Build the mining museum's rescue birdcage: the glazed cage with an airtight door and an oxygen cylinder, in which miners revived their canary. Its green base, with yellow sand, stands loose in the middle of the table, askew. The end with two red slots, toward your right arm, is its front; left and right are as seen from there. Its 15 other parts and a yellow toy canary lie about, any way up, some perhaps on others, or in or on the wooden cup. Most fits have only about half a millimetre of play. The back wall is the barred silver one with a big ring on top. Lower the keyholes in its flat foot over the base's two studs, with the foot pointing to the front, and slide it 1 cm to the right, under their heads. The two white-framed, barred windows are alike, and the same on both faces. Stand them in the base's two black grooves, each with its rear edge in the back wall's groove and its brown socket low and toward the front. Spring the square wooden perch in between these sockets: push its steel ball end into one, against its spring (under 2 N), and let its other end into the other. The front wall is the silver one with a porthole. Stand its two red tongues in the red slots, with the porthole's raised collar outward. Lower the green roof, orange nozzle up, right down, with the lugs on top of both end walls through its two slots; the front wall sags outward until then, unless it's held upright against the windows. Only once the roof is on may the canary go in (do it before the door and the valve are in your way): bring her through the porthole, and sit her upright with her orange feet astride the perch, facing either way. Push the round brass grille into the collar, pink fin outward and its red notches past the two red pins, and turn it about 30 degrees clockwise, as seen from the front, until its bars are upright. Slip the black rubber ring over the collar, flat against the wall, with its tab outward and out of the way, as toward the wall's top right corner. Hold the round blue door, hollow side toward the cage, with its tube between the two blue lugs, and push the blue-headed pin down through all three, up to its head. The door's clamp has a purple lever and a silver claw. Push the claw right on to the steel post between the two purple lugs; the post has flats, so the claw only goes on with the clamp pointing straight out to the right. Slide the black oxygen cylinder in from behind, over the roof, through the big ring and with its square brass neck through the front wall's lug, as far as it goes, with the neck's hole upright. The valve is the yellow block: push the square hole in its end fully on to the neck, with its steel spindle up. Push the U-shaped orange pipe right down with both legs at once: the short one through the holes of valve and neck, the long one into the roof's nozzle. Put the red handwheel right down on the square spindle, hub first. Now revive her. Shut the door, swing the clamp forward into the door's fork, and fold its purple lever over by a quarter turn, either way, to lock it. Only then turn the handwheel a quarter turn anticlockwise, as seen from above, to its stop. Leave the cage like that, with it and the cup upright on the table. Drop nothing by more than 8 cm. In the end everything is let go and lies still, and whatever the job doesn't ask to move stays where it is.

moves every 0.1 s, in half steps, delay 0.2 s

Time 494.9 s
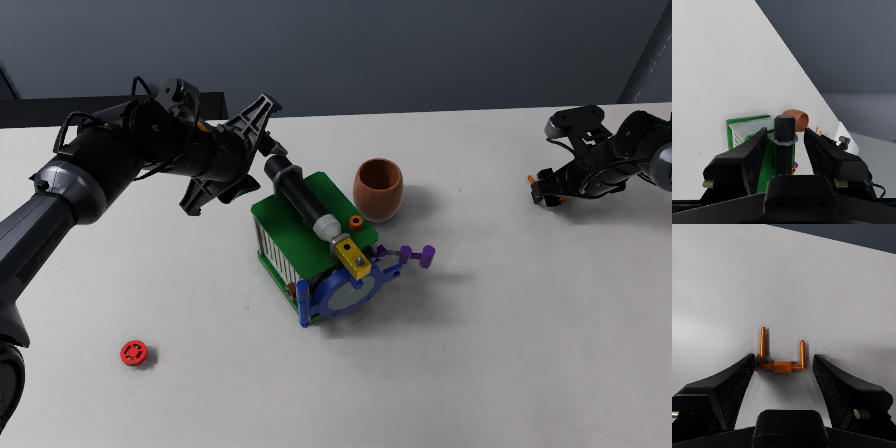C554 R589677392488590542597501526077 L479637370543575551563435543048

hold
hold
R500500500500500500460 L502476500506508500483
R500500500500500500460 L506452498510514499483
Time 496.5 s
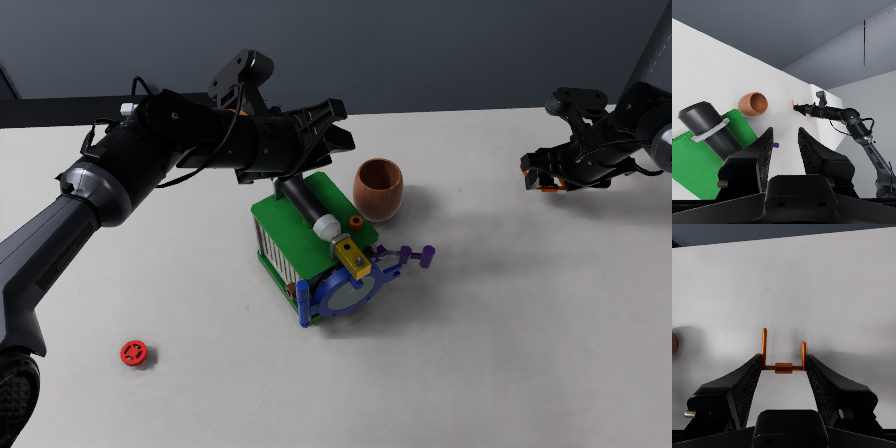C554 R580668388480592534598519508059 L503624365570555546566426488032

R467466481486522521490 L561504487515522493500
R464464479484524523490 L553500488513520493500
R458462477482526525490 L547492492513520493500
R450456472480532530490 L535486495510514495500
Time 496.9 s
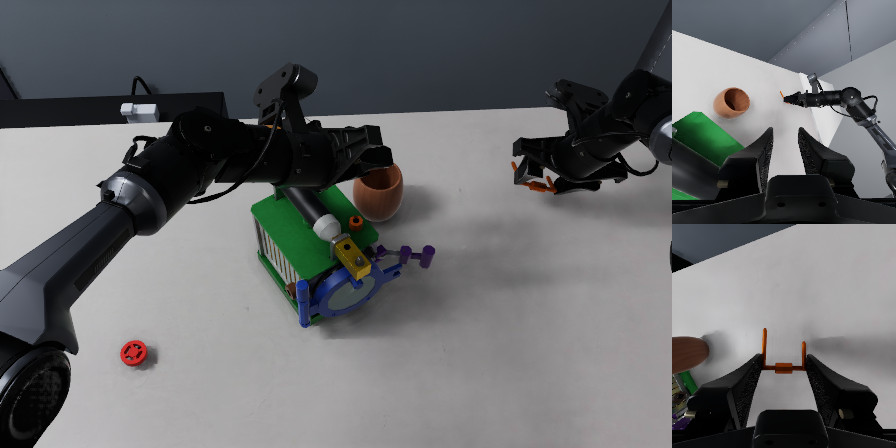C554 R574665386473592529595530493059 L513626362577550540562427472032

R444454471477532532490 L523488494504510494500
R444452471477534532490 L512490495500506496500
R446456470477534532490 L508492495498504496500
R446454470477534532490 L506494496
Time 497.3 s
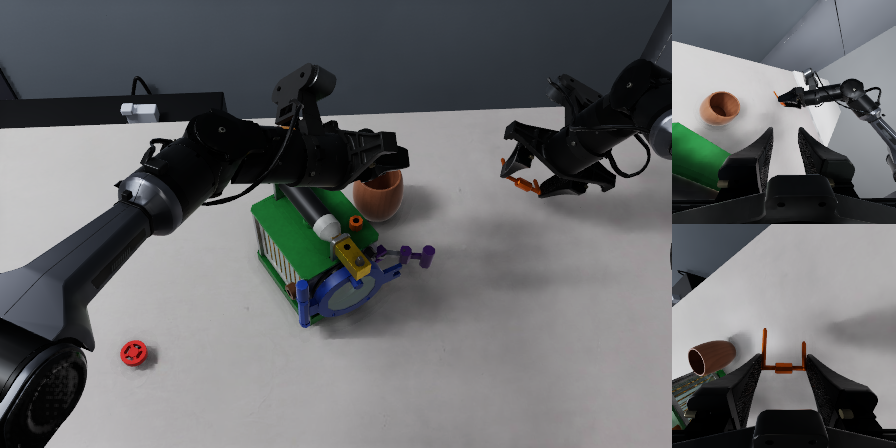C554 R567660383464590525587542474059 L517626362579547539560428465032

R446456468475532532490 L506494494
R444460467475532532490 L506494494
R445460466473532532490 L504496496
R445460466475532534490
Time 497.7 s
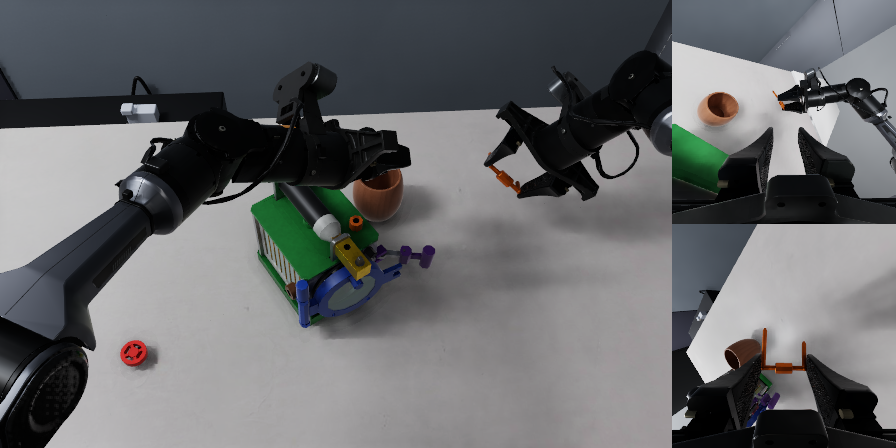C554 R558654380454586523572551453059 L518625362580546538559428464032

R445460466475532534490
R447458466475532534490
R446458468475532532490
R446458470475532532490
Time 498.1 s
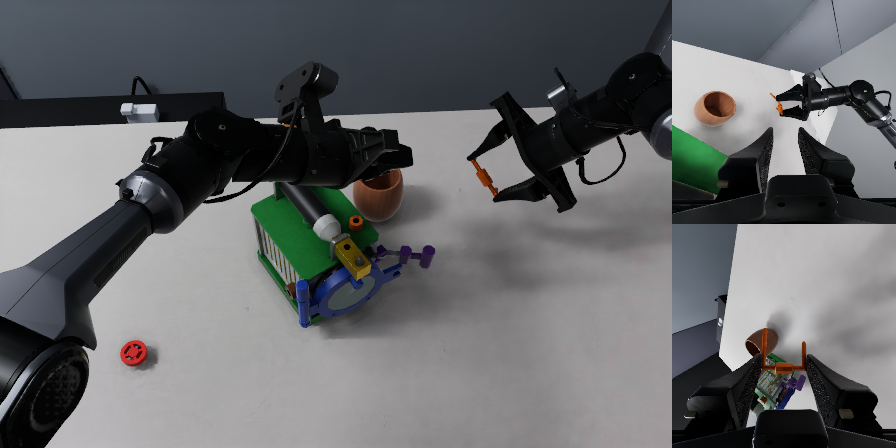C554 R550648375444580522552555435059 L518625361581546537558427464032

R446458472475532532490
R448458474477534532490
R448458474477534532490
R448458476477534532490
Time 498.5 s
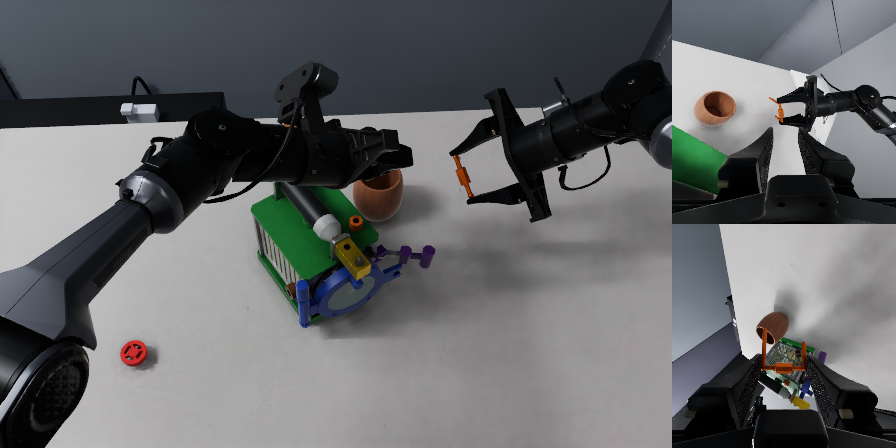C554 R542644371436574522533552422059 L518625361581546537558427464032

R452460476478532530490
R465468483484522523490
R471472484486520521490
R473474486486518519490
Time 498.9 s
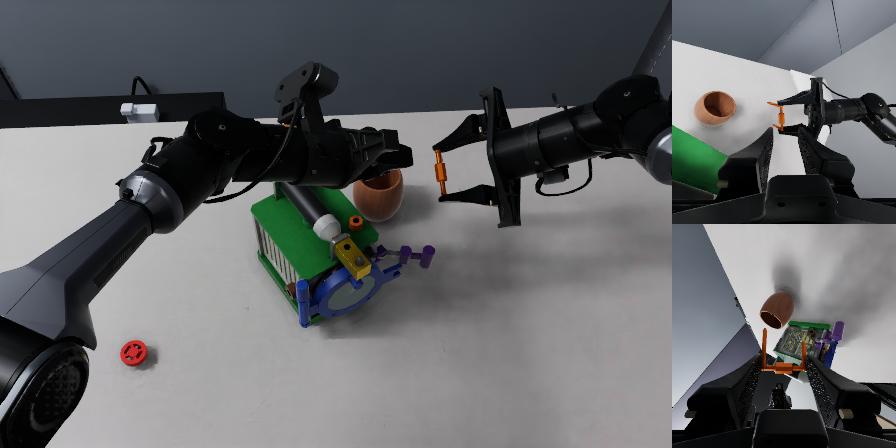C554 R533638367429565527507545411059 L518625361581546537558427464032

R473476484487518517490
R477478486489516515490
R485482489491510511490
R487482489493508509490
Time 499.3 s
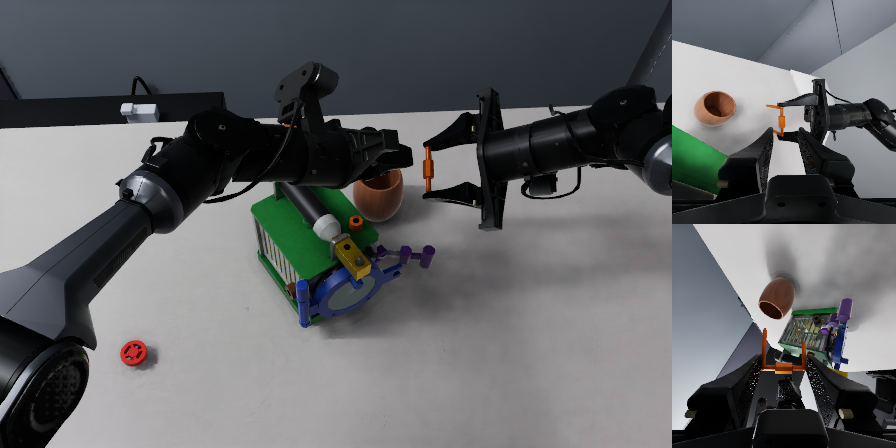C554 R529635366426560530495539408059 L518625361581546537558427464032

R487482489493508509490
R483482487493510511490
R483482487491510511490
R487484489493508509490
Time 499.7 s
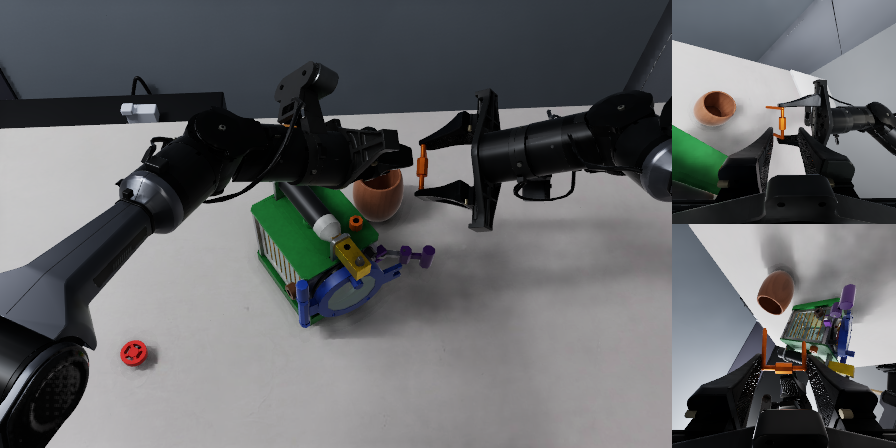C554 R527633365425558532489537408059 L518625361581546537558427464032

R493488491495506508490
R496490494498504504490
R498492494
R496490494
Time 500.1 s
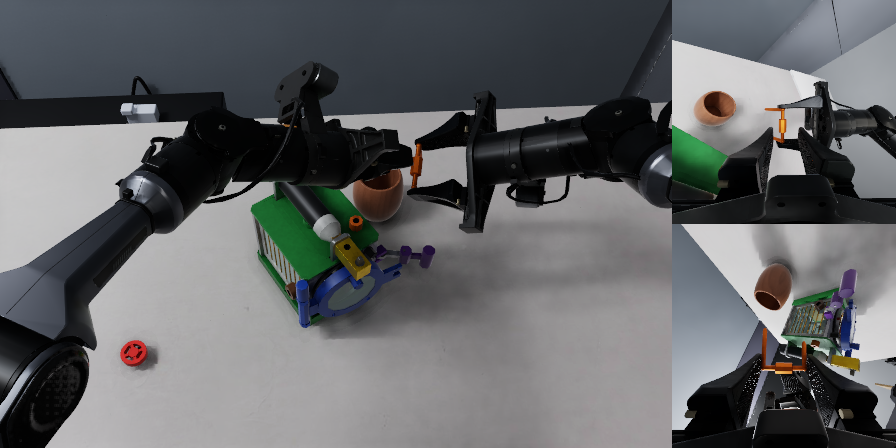C554 R525632365424556534483534407059 L518625361581546537558427464032

R496492494
R498494494
R498496496
R498498496
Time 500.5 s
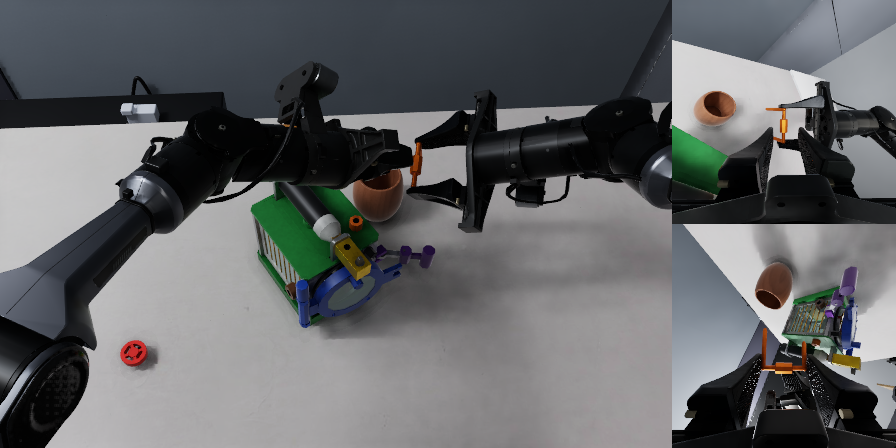C554 R525631364425556535482534408059 L518625361581546537558427464032

hold
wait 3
L510506505
L519512508
L529518512500500498500
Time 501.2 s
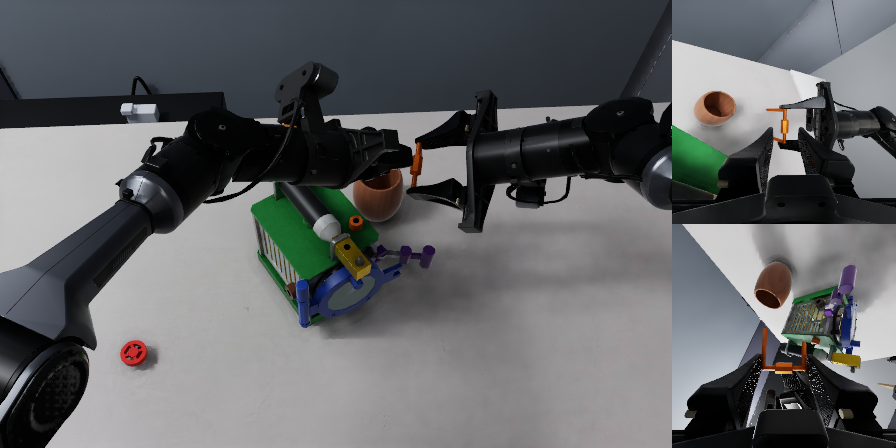C554 R525631364425556535482533408059 L518625362581546537558427464032

L531520511
L529516512
L523510514
L519504514
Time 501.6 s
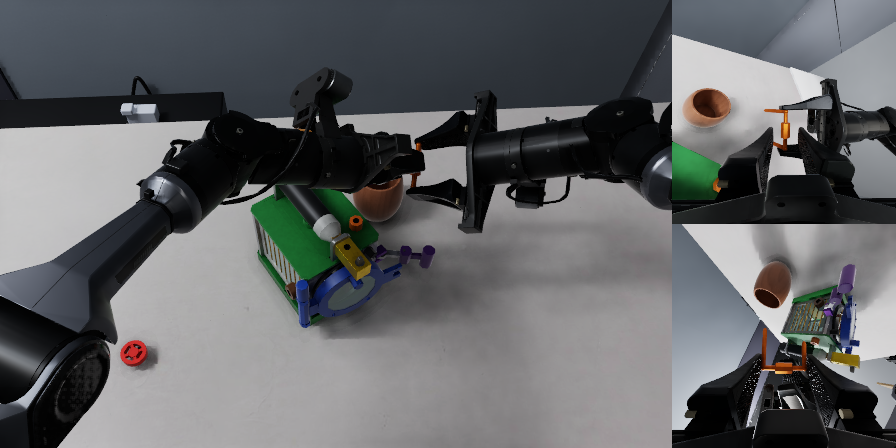C554 R524631364424556535482533407059 L523628362582546535557426464032

L515504513
L513504511
L511506511
L511508513
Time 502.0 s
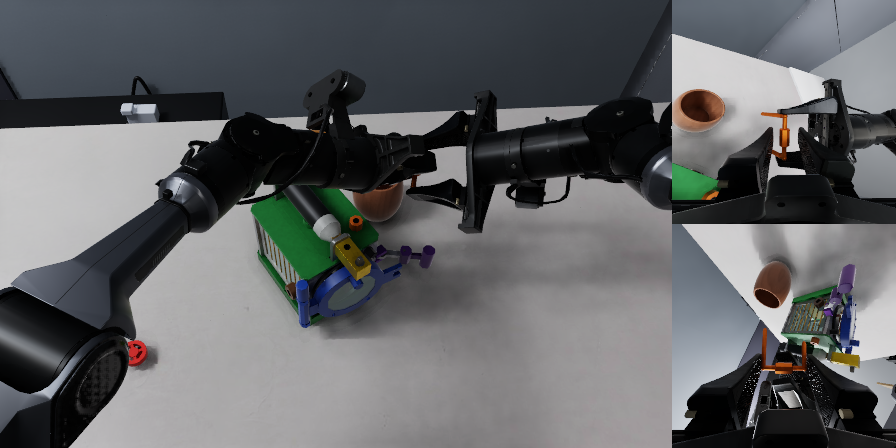C554 R524631364424556535482533407059 L526630364582545535556425464032

L509506511
L503504508
L500502506
L500500506
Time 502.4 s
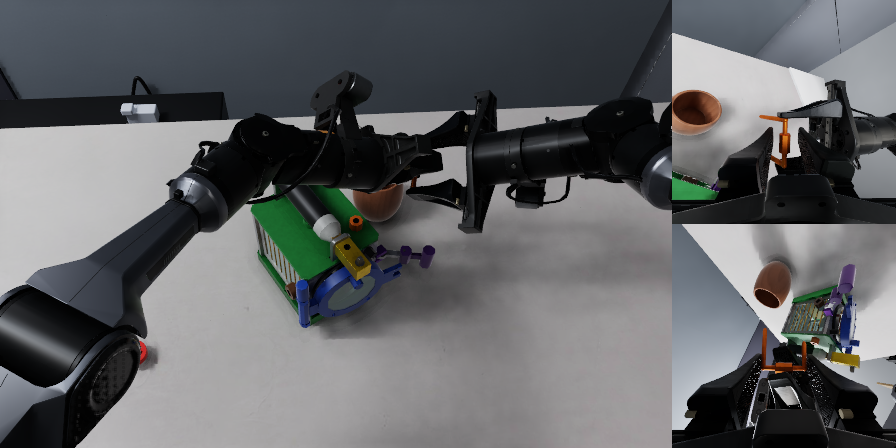C554 R524631364424556535482533407059 L528631364582545535556425465032

L498500506
L498500506
L500500504
hold
L500498500502500500468
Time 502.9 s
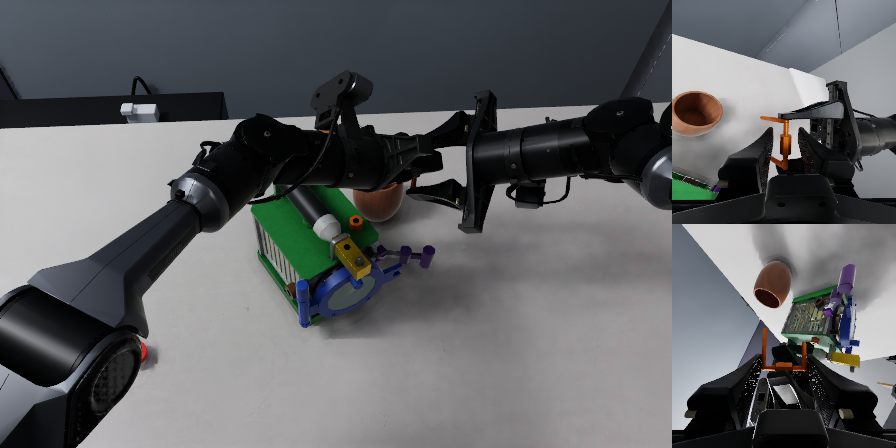C554 R524631364424556535482533407059 L528631365582545536556425465032

L500498500502500500468
L500500500502500500483
L500498500500500500489
L500498500500500500489
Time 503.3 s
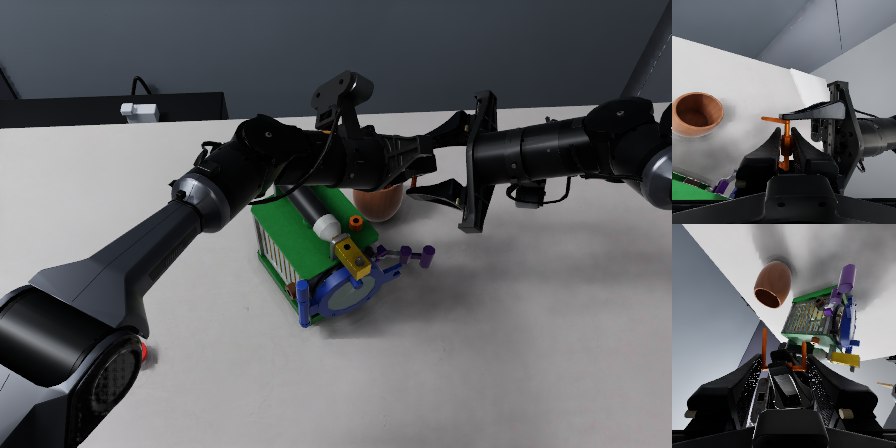C554 R525631364424556535482533407059 L528631365581545537557426464012

L500498500500500500489
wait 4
R500500500500498500518
R500500500498498500518
R500500500500500500515
hold
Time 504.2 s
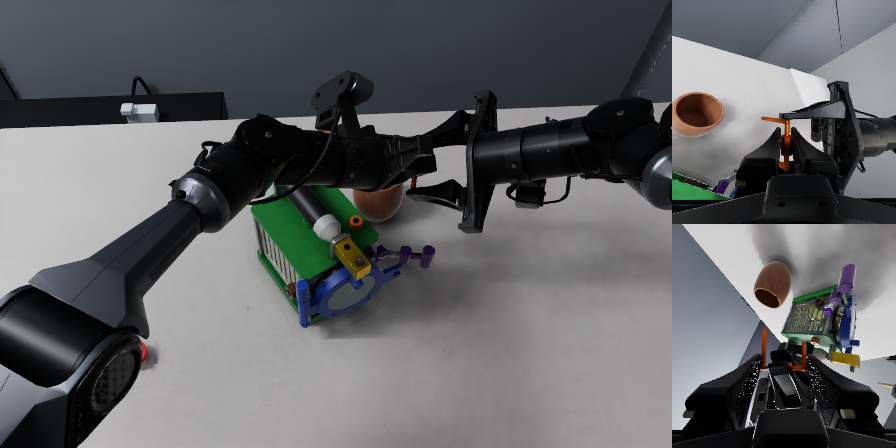C554 R525631364424555535482533407061 L528631365581545537557426464012

R504502504
R504502504
R504500504
R510496501
R518490495
R539476487
R556464476
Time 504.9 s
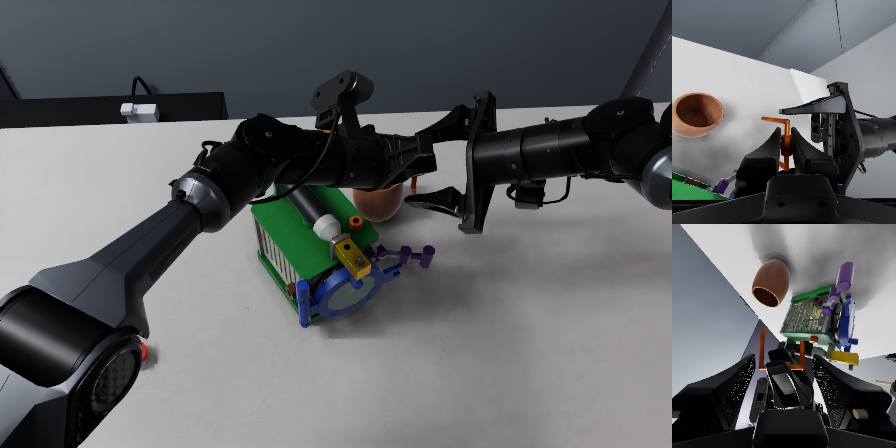C554 R524631363424555534482532407076 L528631365581545537557426464012

R551456458500500502500
R541452443502502504500
R513458441504502506500 L485494489494502504490
R492464443505504508500 L472486480489502507490
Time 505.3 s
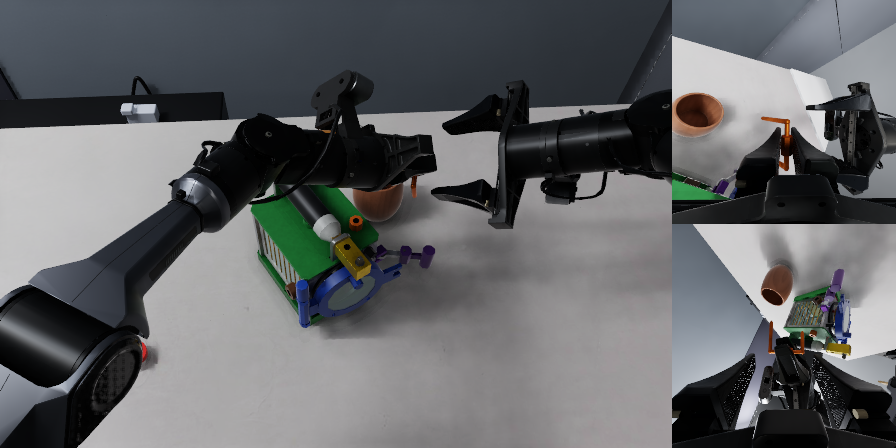C554 R532624360424554537480534408076 L528631365581545537557426464012

R487478465503504508500 L453472464481504511490
R491490483 L442462451475504514490
R496498496 L443470455475504514490
L442484453473504516490
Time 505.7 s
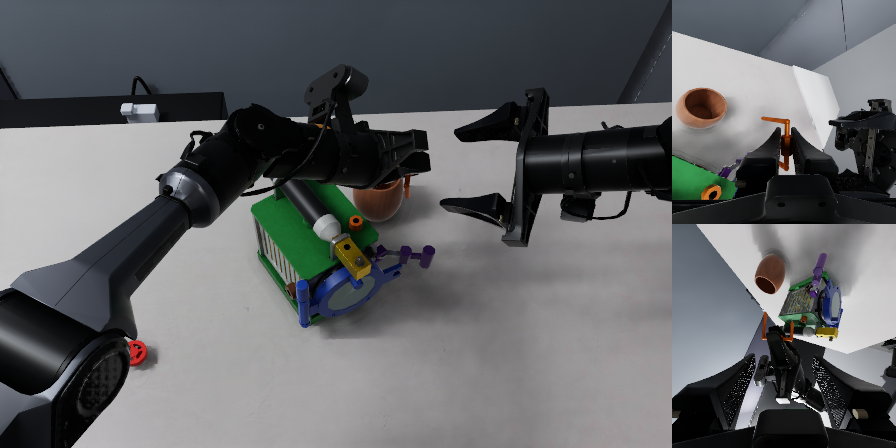C554 R532618352423550539477534409076 L524628362580550534560427468012

L441494455475504516490
L447496460477504514490
L459510467481502511490
L468524475485502507490
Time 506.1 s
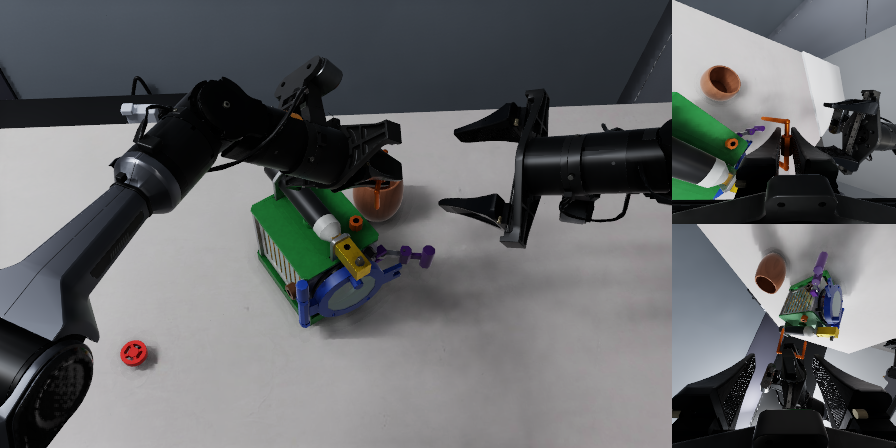C554 R532618352423550540476535409076 L515624355576560524565428477012

L474530480488502505490
L477530482490502505490
L481522484492502505490
L485514487496502504490
